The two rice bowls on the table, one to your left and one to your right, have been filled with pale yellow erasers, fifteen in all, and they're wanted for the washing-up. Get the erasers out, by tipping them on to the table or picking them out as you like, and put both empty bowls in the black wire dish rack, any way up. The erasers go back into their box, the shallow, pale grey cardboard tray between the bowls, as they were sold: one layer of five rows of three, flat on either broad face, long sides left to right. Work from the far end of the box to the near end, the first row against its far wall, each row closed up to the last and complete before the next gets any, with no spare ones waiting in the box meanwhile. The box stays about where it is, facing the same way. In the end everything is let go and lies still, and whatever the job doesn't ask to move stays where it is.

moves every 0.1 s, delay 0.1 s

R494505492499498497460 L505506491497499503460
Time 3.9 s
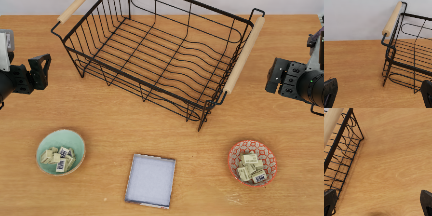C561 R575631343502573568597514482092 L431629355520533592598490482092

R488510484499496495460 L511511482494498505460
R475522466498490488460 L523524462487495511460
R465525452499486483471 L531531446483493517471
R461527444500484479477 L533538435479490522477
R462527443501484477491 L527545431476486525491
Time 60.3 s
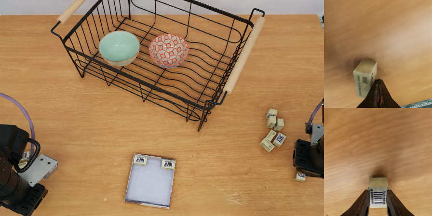C561 R592677305500600498596500473019 L429679284500600497591499460000

R432461491508465492504 L487489515502503500500
R420473487509459490500 L488489514502504500500
R419488486508459488500 L492491511501504500500
R421497487507460487500 L494491509501504500500
R424499493509462486500 L498487511507503501500
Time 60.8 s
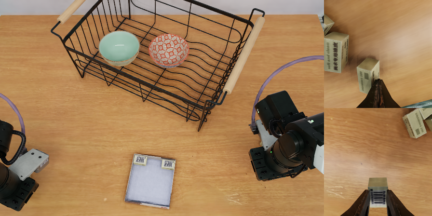C561 R562667302505599511596492527019 L425677287500600498591499459000

R423498504512462487500 L500483515512502501500
R418493518515461489500 L502483517516502501500
R413489526517459492500 L503487516516502501500
R411489530517457493500 L503494510510501501500
R411489531516455492500 L503500506505501501500
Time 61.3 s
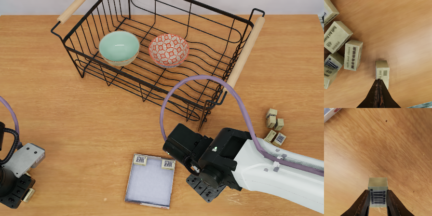C561 R531669300511597523564475573019 L424673291499599511591506458000

R416493530515456493500 L502501505502501500540
R420496529514457493500 L501500505502500500540
R444503521512469495500 L501500504502500500530
R463507515510479497500 L501500504
R481502509507489499500 L500500503
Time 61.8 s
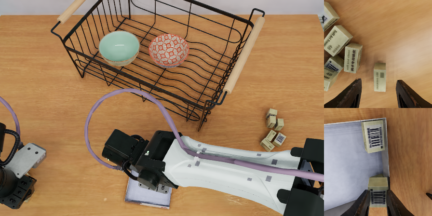C561 R504673308504593537521463591019 L425673291499599514590507457040

R487496507506494501500 L500500502
R489495505505497502500
R490495504504498502500
R491496504504498502500
R492496503504499501500
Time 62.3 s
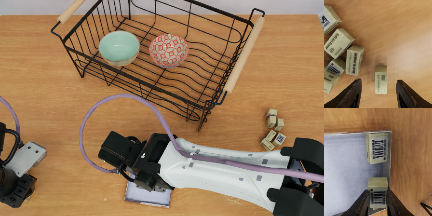C561 R501674309502592540514461591019 L425673292499599515590507458040

R493496502503499501500
R494497501
R495497501
R496497501
R497497501
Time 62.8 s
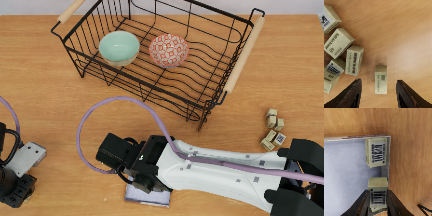C561 R500673310502591542513458590019 L425673292499599515590507458040

R499497500
hold
R502500499
R503500498
R502500499
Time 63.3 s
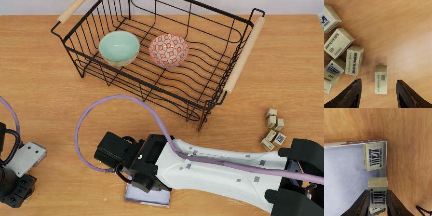C561 R499673310500590543514458590019 L425673292499599515590507458040

R502500499
R503500499
R502500499
R502500499
hold
R501502499 L492498504499505501513
R502505499499500499500 L483496508498511502513
R502508499499500498500 L469493515496521504508
R503512498499500497500 L458487524495529506500
R504514498498500496500 L458484528496533506500
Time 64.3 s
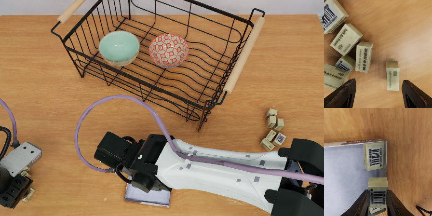C561 R499673310501591543514458590019 L419673293498599511587507451052

R504514498498500496500 L462485526497534505500
R502510499498500497500 L476492514497527503500
R499507501 L487498506496519501500
R497505502498500499500 L496504499494512499500
R495504504497499499500 L498507498493507498500
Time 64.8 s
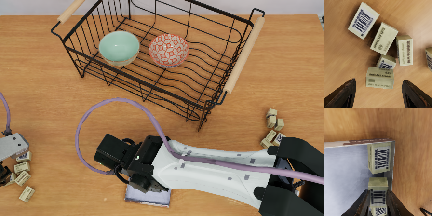C561 R499676310503591541512459590019 L409672299498600506570506429052

R497503503 L497506499494504498500
R499503502 L497504500496502499500
R501504499 L496499502
R501504499 L496497503
R501504500 L496496503
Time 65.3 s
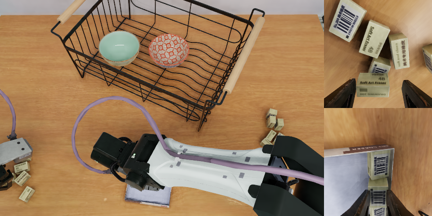C561 R498676310503591541511459591019 L410675298500600499567499426052

R501503500 L496496503
R500503500 L496496503
R501502500 L496496503
L496496503500501500472
L497497502500500500472
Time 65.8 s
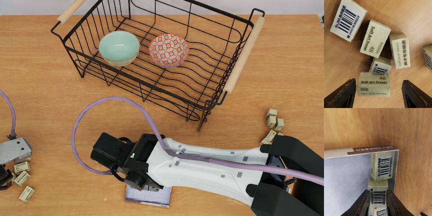C561 R498676310503592539510461591019 L409675298500600500567500426047

L499499500499500500482
L500500498499500499494
L501500499499500499494
L500500500500500500494
L500490501501500499504
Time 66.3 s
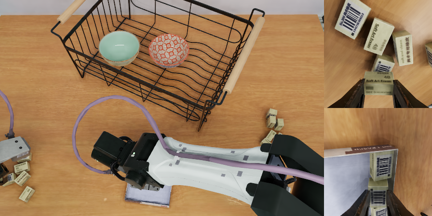C561 R498677310503592539511461591019 L408674298500600499567499426031

L500481500502499499500
L492471496514490491500
L485464492527482483500
L481472487538475475500
L486485487543476470500
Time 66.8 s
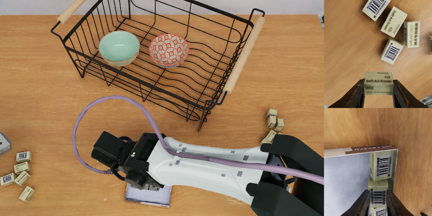C561 R498677310503592539511461591019 L401665296504599514578506437031

L496502490544481468500
L497505499547483469500
L499504509541490480500
L501504515533495488500
L504506517523501496500
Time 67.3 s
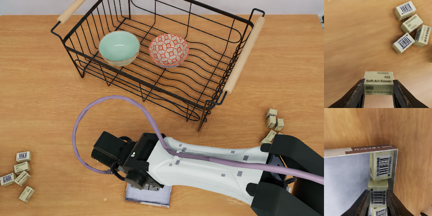C561 R498677310503592539511461591019 L395668287522579558596495471031

L504507515517502500500
L504511511512501500500
L504513508509500500500
L504513507508499500500
L503512507507499500500
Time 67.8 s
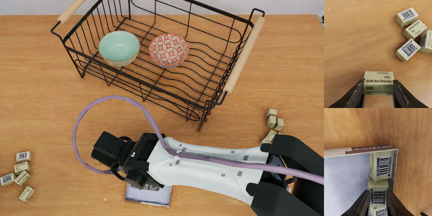C561 R498677310503592539511461591019 L395673290524571566595498468031

L503510506507499499500
L503508506506499499500
L504506506506499499500
L506504506506499498500
L506502506506499498500
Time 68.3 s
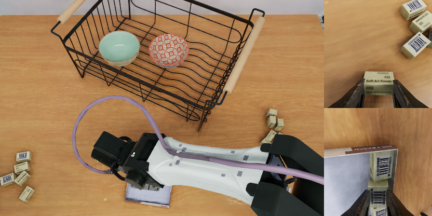C561 R498677310503592539511461591019 L394677290522571567595500469031

L507500505506499497500
L508498505506499497500
L508498505506499497500
L509498505506500496515
L507498504505500497515
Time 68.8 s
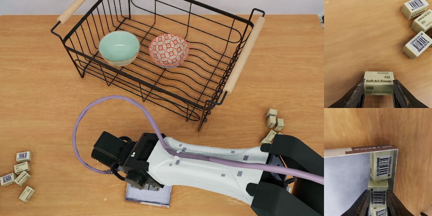C561 R498677310503592539511461591019 L394678290522571567595500469031

L504498503503500498512
L502498502
hold
hold
L498489496499498500500
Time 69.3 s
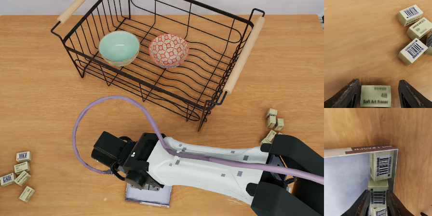C561 R498677310503592539511461591019 L396677292524567570595499469045

L497478492498496499500
L496477494489477494500
L494480499480460488500
L495490502471444482500
L496502501466433476500
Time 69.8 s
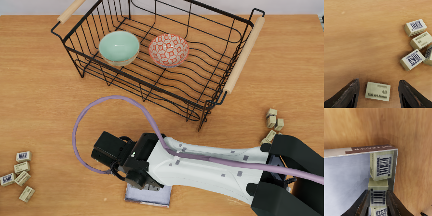C561 R498677310503592539511461591019 L396669292512570570599497486045

L492510499462422473496
L488511498458414473500
L484507499456408477500
L478499501454402481500
L475499501459411487500
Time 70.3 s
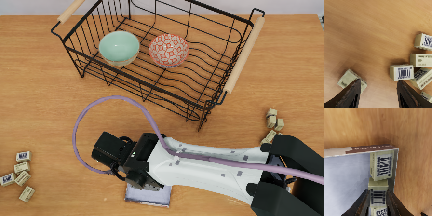C561 R498677310504592539511461591019 L400672294505589545587474541041

L477503499463421492500
L480503495471438498500
L482501492480456503500
L483496491489472507500
L484494493494484508500
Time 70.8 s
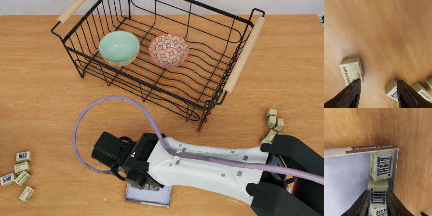C561 R498677310504592539511461591019 L399674296502599513541487590041

L485493497496491508500
L485493499497494508500
L485493500497496508500
L486493500497497508500
L489496499498499506500
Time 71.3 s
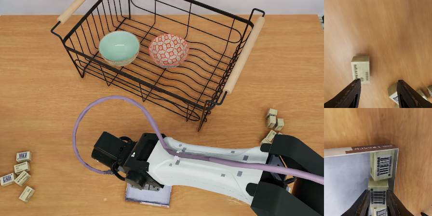C561 R498677310504592539511461591019 L396673295498600510531491595041

L494499498498500504500
L498500498
hold
hold
hold
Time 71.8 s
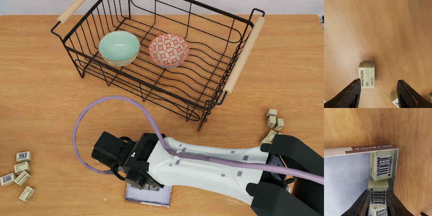C561 R498677310504592539511461591019 L394673294493599507531495595041

hold
R500500501 L499500497501500499500
R501500502 L497500492501498500500
R501500502 L499504491499498498500
L501509491496499496500
R501499502 L505516490493500494500
R501499502 L507520488491500492500
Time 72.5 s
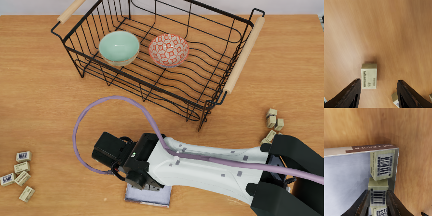C561 R498677310504592539511461592019 L393673293493600507529495595041

L506518489492500493500
L506515490494500494500
L504510492496500496500
L503507494498500497500
L503506494498500497500
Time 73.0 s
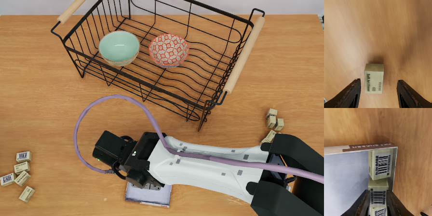C561 R499677310504592539511461592019 L395677291499600500529501596041

L503506494498500497500
L503505494498500497500
L503505495
L503504495
L503504497
L503503497
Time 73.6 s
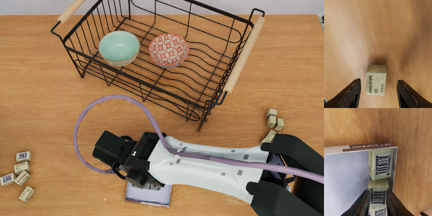C561 R499677310504592539510461592019 L395678291500600499529501596041

L503502498
L502502499
hold
hold
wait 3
R499499500500500500514 L500500500500500501471
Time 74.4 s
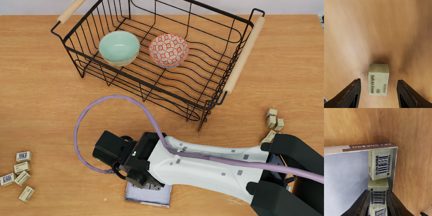C561 R499677310504592539510461592019 L395679290501600498529502596041

R499500500500500500508 L500500500500500501471
R499500500500501500505 L500499500500500500482
L500499500500500501494
L500499501501500501494
L499499501501500501494
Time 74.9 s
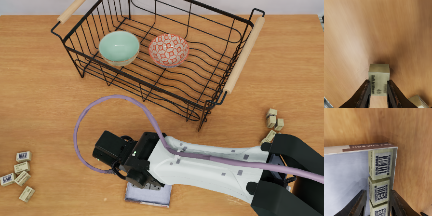C561 R499677310504592539510461592027 L395679290501600498529502596019

L500499501501500500504
R502488499500503501500 L501486501501501500500
R505475498500506502500 L502474501
R525469492499525507500 L522463504502520504500
R542465487499544513500 L541456509503537507500
R561475482497561517500 L563466511504556509500
R574491476494570517500 L571480508502564511500
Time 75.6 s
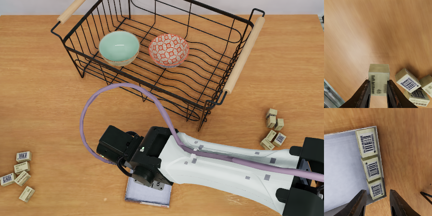C561 R505667309505592538534462586027 L404670293497600503549499587019

R577505473491574517500 L571494503501566512500
R575511471490575518500 L570502501500566514500
R572510476491575519500 L567501505502565515500
R571507480492576521500 L566499511505565516500
R571506492492575521526 L567499516507565515500
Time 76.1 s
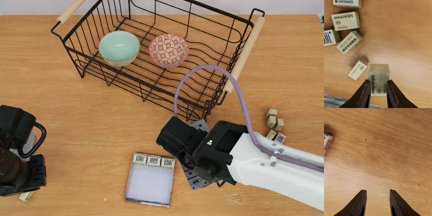C561 R532665304512596527591478536027 L432667294493599510597505523019

R572507501491573521526 L569497521509565514500
R566509521491563518517 L574493527511567512500
R560510537491552516500 L579489531512568509500
R547515547492539514500 L582488531513570508500
R536516557495530513500 L584489530512571508500
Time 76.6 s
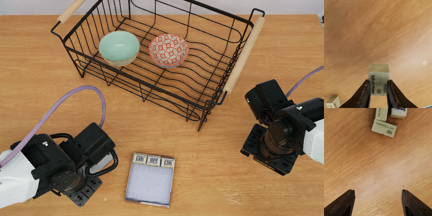C561 R566665311508599512582500443052 L462669295492598520573520434019

R517521544497517511500 L583492527511571508500
R504524529499508509500 L583494526511570508500
R494519514500502507500 L564500522510554505500
R492513508500500505500 L546506517508539503500
R493510504500499504500 L526504512506522501500
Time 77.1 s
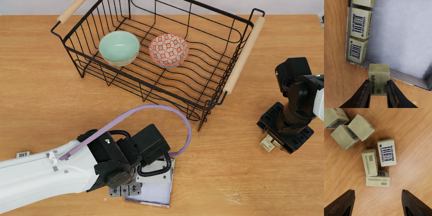C561 R575670324503600508567504426052 L487671302503596528503527404019

R494510501499499503500 L518499510505513499500
R494510500498499503500 L514495508504507498500
R494511499497499503500 L513494507504504497500
R495510498497500503500 L512494507503503497500
R497508497497500502500 L511494506503502497500
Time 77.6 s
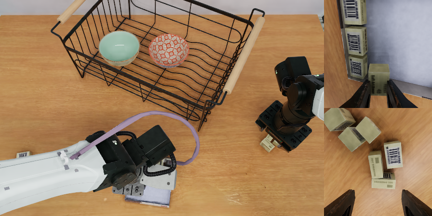C561 R574671325501600508567506426052 L490673303505596529490529405019

R498504498 L510494506503502498500
L508495505502501498500
L506497504
L502499502
hold
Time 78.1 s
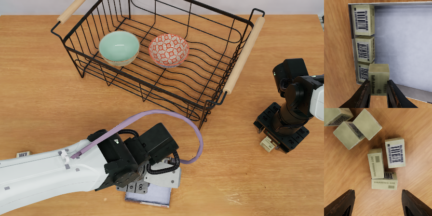C561 R573673324499600507567506426052 L493671304508595531488532406019

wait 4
R500503498498499499500 L498503500500499501500
R499507497496498499500 L497507499499499502500
R500511496495498499500 L496512498498500504500
R500512496494498499500 L496515497497500505500
R500510496495498500500 L496514497497500504500
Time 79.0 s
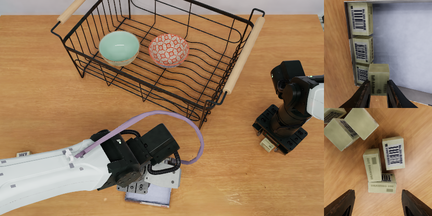C561 R573676324500600503567502426052 L492673304506595530488530406019

R500507497496498500500 L496512498498500503500
R500503499 L496506501
L495504504
L493503506499499501500
R500498501 L492503507
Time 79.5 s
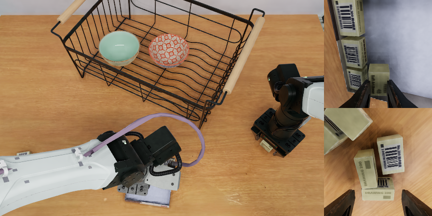C561 R573679322500600498567499426052 L492676304503596528486529405019

R500498501 L492503506
R500498501 L494502505
R500498501500499500472 L496502502
R500498501500500500472 L497502501
R500498501500500500482 L497502501
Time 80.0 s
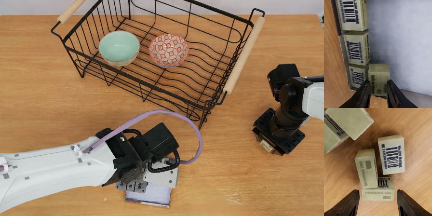C561 R573679322500600498568499427037 L490676305503596528487528405019

R500498501500500500494 L497502501
R500498501500500500494 L497502501
R500498500500500500494 L498502500
R500488500500500500504 L499502499
R500478499 L500501498
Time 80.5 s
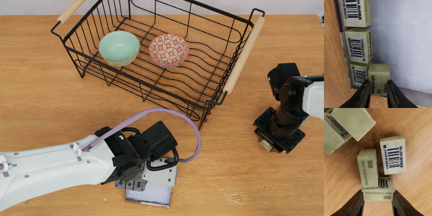C561 R573678323500600498568499427031 L490677306502596528487528405019

R496462496511493493500 L500501498
R491451492522485486500
R486456486535476477500
R486470484544471471500
R491493488547472468500
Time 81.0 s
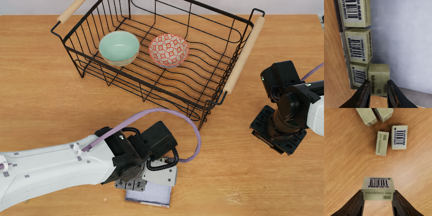C561 R568665319508598519580505441031 L490677306502596528487528405019

R495503498549474468500
R498504512542483476500
R500500520535491484500
R502497525526499493500
R502501521519502497500
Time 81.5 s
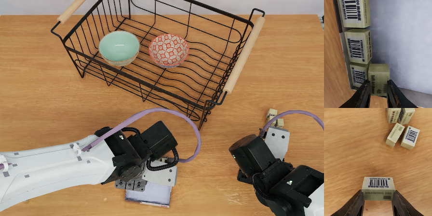C561 R565671311520578560596496473031 L490677306502596528487528405019

R501506515514502499500
R501509511511502499500
R500509509509502500500
R500508508509502500500
R500505507508501501500
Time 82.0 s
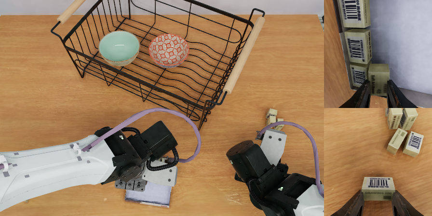C561 R565676314522573565596496472031 L490677306502596528487528405019

R501504506508501501500
R501501506508501501500
R501501506507502500500
R502500504506502500500
R502498504506502500500
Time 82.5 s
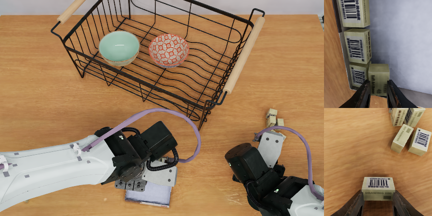C561 R565679315522572566596497472031 L490677306502596528487528405019

R503496503506502500500
R503497503506502500500
R504497503506502500516
R503497502506502500516
R503497502505502499512
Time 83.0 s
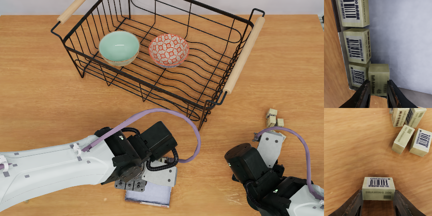C561 R565679315522571567596497472039 L490677306502596528487528405019

R501496503504501500500
R500496503
hold
R500491496
R498482493
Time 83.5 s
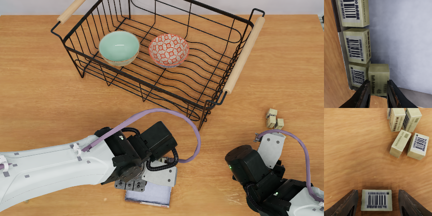C561 R565678316523568570596498471045 L490677306502596528487528405019

R498479493491485495500
R498481496482470489500
R498489500474455483500
R496499500468445480500
R490507498464436479495
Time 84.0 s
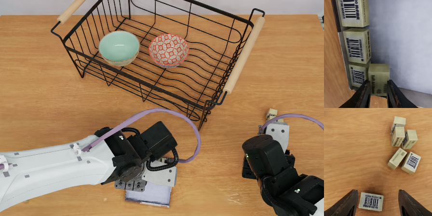C561 R567669317515572568599489490045 L490677306502596528487528405019

R485508496462432481495
R483506495462430483500
R484504494463430485500
R486503491464433487500
R489503489465437488500
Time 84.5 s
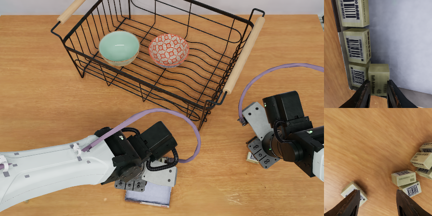C561 R567670322502592538574474561041 L490677306502596528487528405019

R491506485471450492500
R493508483477463496500
R495506480484478500500
R495502483488487503500
R494498489492493505500
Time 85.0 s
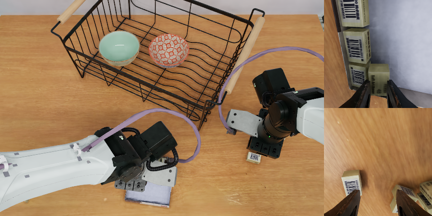C561 R566673322503599514533485593041 L490677306502596528487528405019

R493497492494496505500
R493497493494498506500
R493497494495499506500
R493498494495499505500
R495500495496500504500
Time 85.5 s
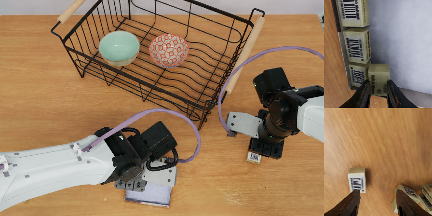C561 R565672321502599512529488595041 L490677306502596528487528405019

R496501495497500503500
R498501497
hold
hold
hold
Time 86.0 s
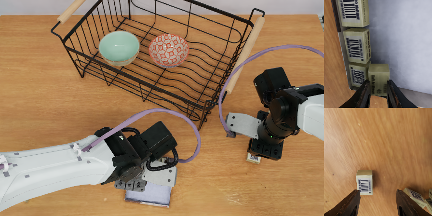C561 R564673319498600508529493596041 L490677306502596528487528405019

hold
R500500497 L500500500500500500514
R499500492502499499500 L500500500500500500508
R500504491500499499500 L497489500500499500505
R501509490497499499500 L495477500
